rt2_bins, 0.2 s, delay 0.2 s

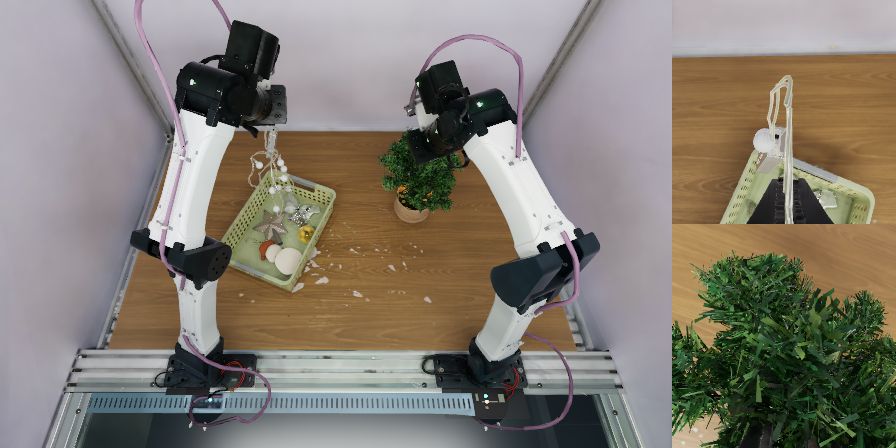R 408 -173 286, 53 -2 -85, 28 -94 19, 10. L 437 159 372, 72 0 -70, -1 -100 0, 3. Camera -112 19 849, 51 0 -86, 0 -100 0

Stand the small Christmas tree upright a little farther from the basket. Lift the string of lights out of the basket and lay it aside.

0 128 128 126 128 128 129 255 137 134 129 128 123 128 255
